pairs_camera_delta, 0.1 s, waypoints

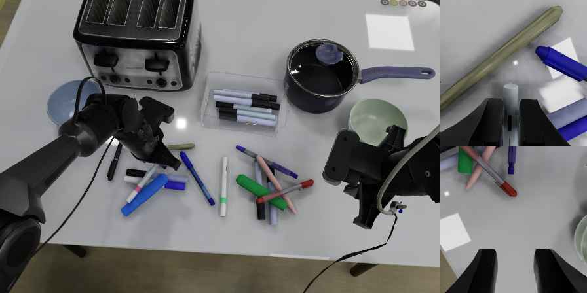R 228 54 536, -4 19 98, 41 -89 19, 26. L -136 29 720, 18 39 90, 82 45 -36, 10. Camera 692, 0 -42 -91

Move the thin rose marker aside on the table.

R: position x=+0 y=-1 z=+0 rotation rx=+0.1 ry=-0.1 rz=+0.0 grip=+1 | L: position x=-2 y=-16 z=-37 rotation rx=+0.2 ry=+0.7 rz=+0.7 grip=-10
